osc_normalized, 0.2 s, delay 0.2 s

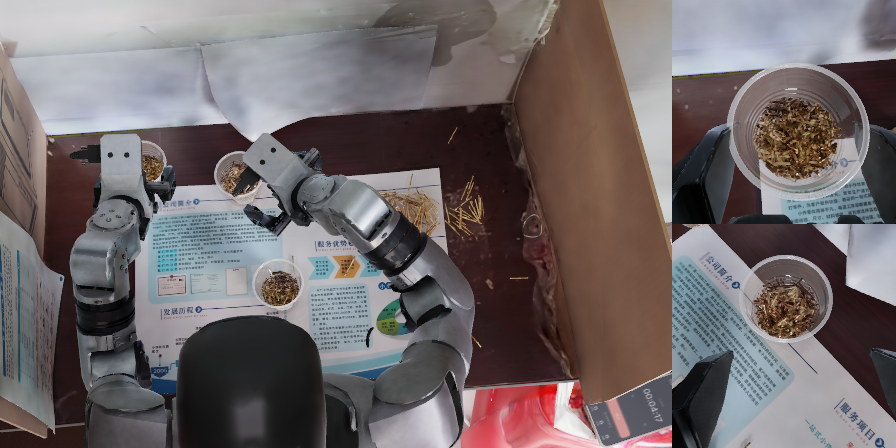R 338 4 84, 46 47 -76, 74 -67 4, 80. L 364 166 96, 75 -8 -66, -11 -99 0, 62. Camera -95 -55 1179, 32 -2 -95, -6 -100 0

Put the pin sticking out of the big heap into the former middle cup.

[0.007, -0.087, -0.012, -0.152, 0.044, 0.135, -1.00, 0.000, 0.000, 0.000, 0.000, 0.000, 0.000, -0.18]
